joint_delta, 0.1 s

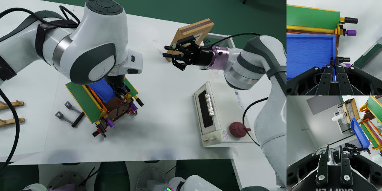R joints -42 -9 33 -115 90 87 5, 531 -165 470, 8 99 -7, -39 -4 -92, 26. L joints -31 -2 -12 -95 -6 96 7, 413 12 343, -3 -9 -100, -72 -69 8, 6. Camera 150 11 868, 43 -18 -89, -2 -98 19

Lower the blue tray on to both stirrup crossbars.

R500500500500500500501501 L496501495482533505529494
